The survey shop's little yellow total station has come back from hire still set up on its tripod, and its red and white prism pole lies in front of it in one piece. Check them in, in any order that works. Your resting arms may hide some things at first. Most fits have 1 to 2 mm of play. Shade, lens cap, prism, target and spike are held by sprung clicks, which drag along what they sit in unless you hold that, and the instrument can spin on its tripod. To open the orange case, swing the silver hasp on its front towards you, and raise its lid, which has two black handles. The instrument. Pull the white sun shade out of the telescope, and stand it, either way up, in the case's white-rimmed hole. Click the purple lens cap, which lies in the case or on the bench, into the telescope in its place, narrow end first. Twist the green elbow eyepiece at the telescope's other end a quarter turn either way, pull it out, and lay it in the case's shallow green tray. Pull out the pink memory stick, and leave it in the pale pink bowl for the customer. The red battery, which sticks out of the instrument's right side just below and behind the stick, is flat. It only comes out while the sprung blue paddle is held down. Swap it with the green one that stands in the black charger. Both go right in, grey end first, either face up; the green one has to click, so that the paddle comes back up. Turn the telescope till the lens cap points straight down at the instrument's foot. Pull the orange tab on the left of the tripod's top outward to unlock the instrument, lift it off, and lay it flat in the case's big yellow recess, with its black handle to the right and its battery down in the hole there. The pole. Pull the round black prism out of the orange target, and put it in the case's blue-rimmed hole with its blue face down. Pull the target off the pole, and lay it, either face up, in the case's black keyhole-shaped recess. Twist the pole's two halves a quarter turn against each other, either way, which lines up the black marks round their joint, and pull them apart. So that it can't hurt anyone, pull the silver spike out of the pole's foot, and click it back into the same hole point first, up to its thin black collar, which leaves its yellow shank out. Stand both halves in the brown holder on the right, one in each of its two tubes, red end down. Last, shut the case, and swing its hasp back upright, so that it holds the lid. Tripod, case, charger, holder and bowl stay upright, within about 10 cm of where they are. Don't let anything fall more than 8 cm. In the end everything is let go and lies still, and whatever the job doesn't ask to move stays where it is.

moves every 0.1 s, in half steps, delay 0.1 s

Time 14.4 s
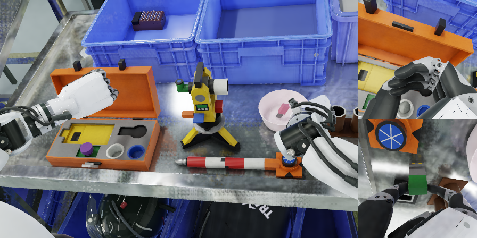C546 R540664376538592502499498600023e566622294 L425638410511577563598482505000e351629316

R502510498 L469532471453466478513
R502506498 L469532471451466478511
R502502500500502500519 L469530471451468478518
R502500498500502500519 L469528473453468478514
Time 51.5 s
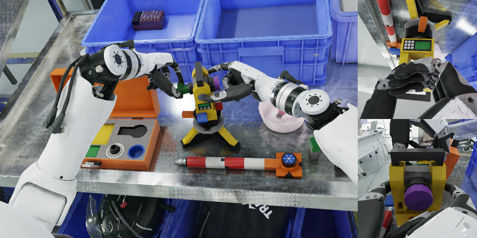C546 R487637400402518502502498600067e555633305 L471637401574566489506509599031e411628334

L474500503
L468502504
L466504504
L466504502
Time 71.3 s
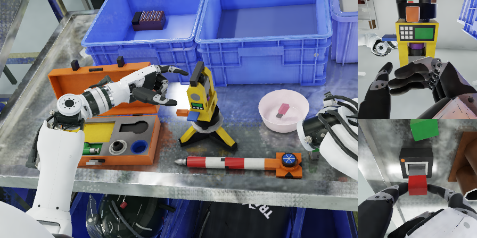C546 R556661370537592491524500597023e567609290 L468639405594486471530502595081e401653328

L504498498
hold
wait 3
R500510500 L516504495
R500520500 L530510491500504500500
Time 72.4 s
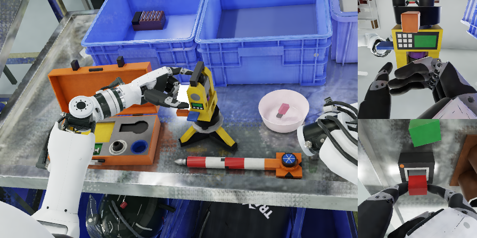C546 R556665370537592491524500597023e568610290 L475640402594485469532501595081e404654327

R498504500498500498521 L512508495e492502498
R498504500498500498521e500510504 L504506500e488500501
R498504498498500500515e500510502 L496504502
R498508498
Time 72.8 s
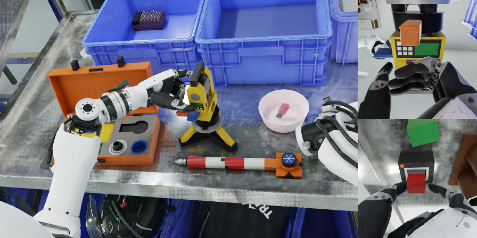C546 R556665370538592491524500597030e567611290 L478642401594485468532501595081e404655327

hold
R500494502
R500496502
R490476502 L498500502500500500460
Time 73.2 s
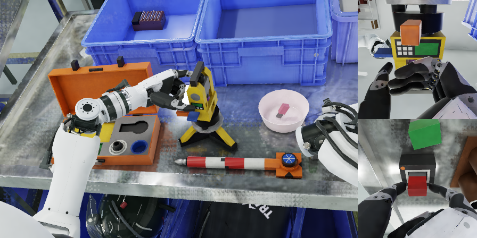C546 R556665370538592490524500597030e567611290 L478642401594485468532501595081e404655327

R478454505500498500500 L498500500500500500460
R443442523504482500500 L500500500500500500460
R417446532504468500500 L500502500500500500460
R415490530502464500500 L500502500500500500460
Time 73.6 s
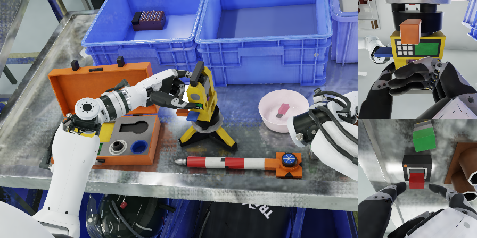C546 R549658372538592493517500599030e566609292 L478641401594485469532501595066e404655327

R425528526502468500500e489530523 L500500500500500500460
R458536508498484500500e495530514 Le488498501
R486526497496496500500 Le488498501
R498506498
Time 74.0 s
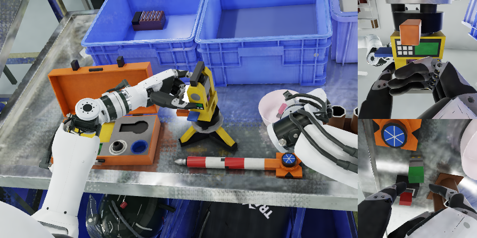C546 R538660376539592501500499600030e564611295 L478641401594485468532501595066e403655327

hold
hold
hold
hold
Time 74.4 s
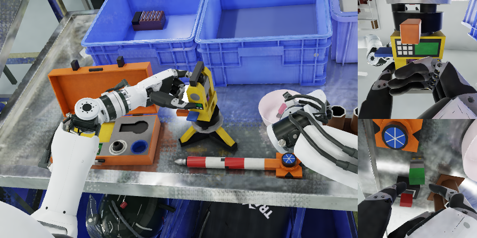C546 R538660376539592501500499600030e564611296 L478641401594485468532501595066e403654327

hold
R506516500500498500500
R512534501500496500500
R516538499
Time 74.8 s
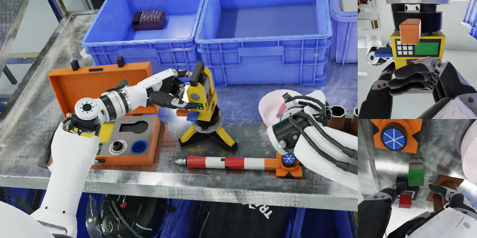C546 R538662376539592502499499600030e564612295 L478641401594485469532501595066e403654327

R516532497
R510516500
R506506498
R504500500500500500466
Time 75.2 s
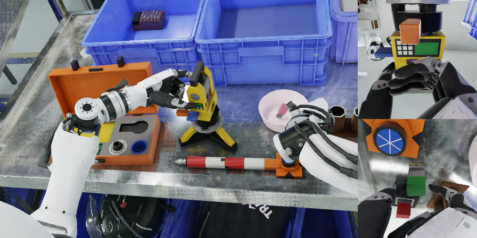C546 R539667376539592501498500600030e565615295 L478641401594485469532501595066e403654327

R504500500500500500466
R504500500500500500483
R504500500500500500483
R502500500500500500483
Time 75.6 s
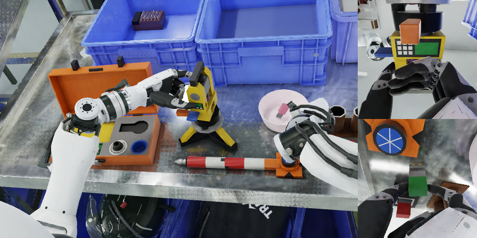C546 R540667376539592501498500600023e565615294 L478641401594485469532501595066e403654327

R500490500
R500478500
R500470500
R500468502
R485458511505504524490
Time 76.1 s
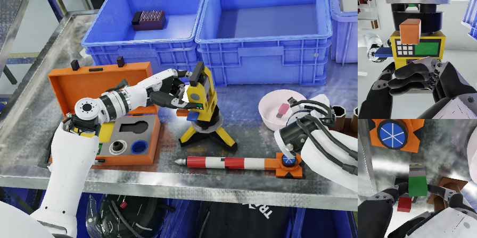C546 R540664376539592501498500600023e565613294 L478641401594485469532501595066e403654327

R467446518508508548490
R467458522509512556490
R465478520509512558490
R465492518509512558490
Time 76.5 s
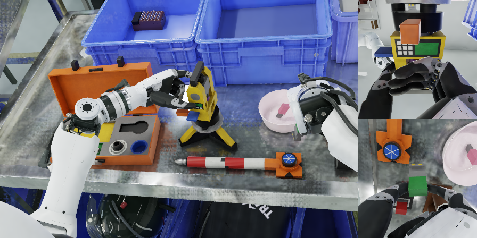C546 R532653380506600506504493600023e567615292 L478641401594485469532501595066e403654327

R467500516507510556490
R467504518505510556490
R463506518505510558490e502566496
R461510518505510558490e498574496
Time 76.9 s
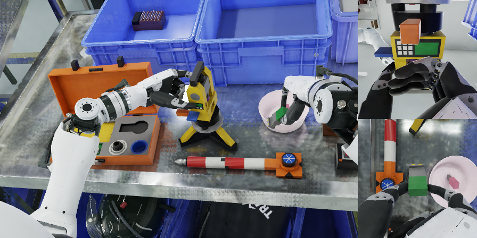C546 R524649384470594514513490599023e568621290 L478641401594485469532501595066e403654327

R457526516501510558490
R453526516503508558490
R453522516505508558490
R449536517505508560490
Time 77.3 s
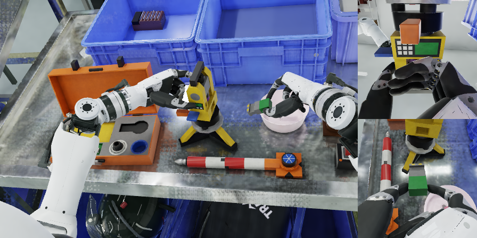C546 R516645389432569525526491596023e567637289 L478641401594485469532501595066e403654327

R447546519503508560490
R435550517500504540490
R425540518499500522490
R444514511501498512490
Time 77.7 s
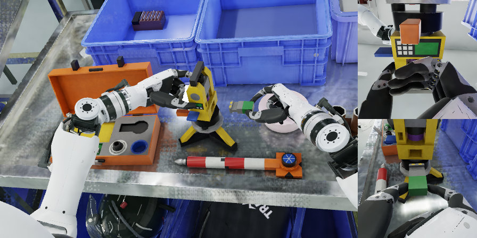C546 R508650393416543532533497594023e562652289 L478641401594485469532501595066e403654327

R474504503500498506490
R494500500
hold
hold
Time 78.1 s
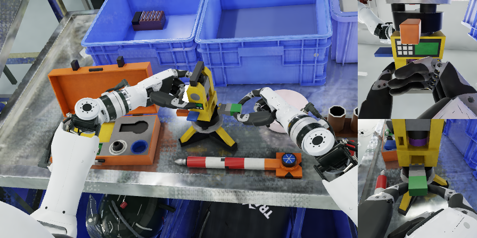C546 R501652394413539531533498594023e558655291 L478641401594485469532501595066e403654327

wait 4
R494498502500504502490
R490498506500510504490
R482502505498506504490
R478504503
R480500505
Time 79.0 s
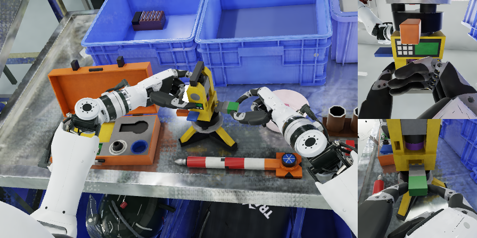C546 R499652395414537535537499593023e556657292 L478641401594485469532501595066e402654327

R482498505
R490498504
R494500502
hold
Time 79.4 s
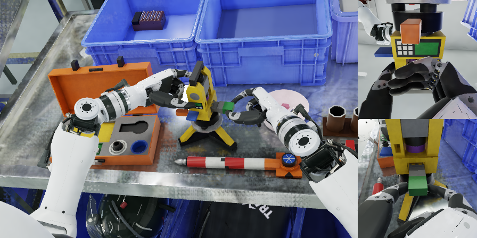C546 R497652396414537535537500593023e555658293 L477641402594485469532501595066e402654327

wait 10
R484500505
R474500507
R468498510
R464498508 L504502496
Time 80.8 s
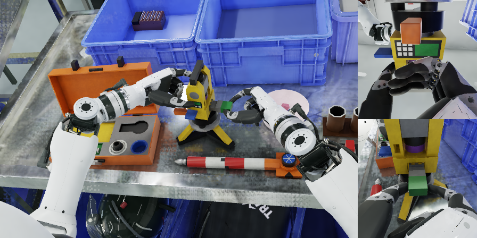C546 R495652397414537535538500593023e554658294 L477641402594485470531501595066e402654328

R468496506 L506504494
R482498507 L500504502
R484498507 L498504502
R482498507 L498504500
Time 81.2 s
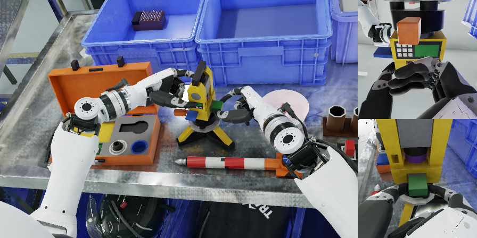C546 R491652398414537534537500593023e551658297 L478641401594485469532501595066e403654328

R488498505 L498504500
R494500502e504492502 L498504500
Re506492502 L498504500
hold
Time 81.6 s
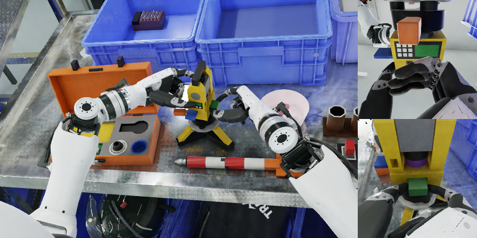C546 R488652399414537535537499593023e550658298 L478641402594485469532501595066e402654328

R508500498
R514500495
R514500495
R510500498
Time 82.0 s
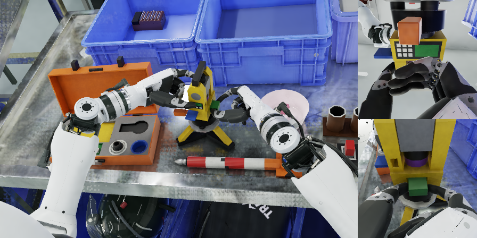C546 R489652399413537534536499593023e551657297 L478641401594485468532501595066e402654327

R508500500 L498502504
R506502502 L498502504
R506502502 L498502504
R506500502 L498502504
R506500502 L498502504
R506500502 L498502504
R504500502 L496502504
R504500502 L496502504
L496502504
L496502504
L496502504
L496502504
L496502504
L496502504
L496502504
L496502504
R500502500504502506490 L496502504
R498502500507504514490 L496502504
R498504500505504512490 L496502504
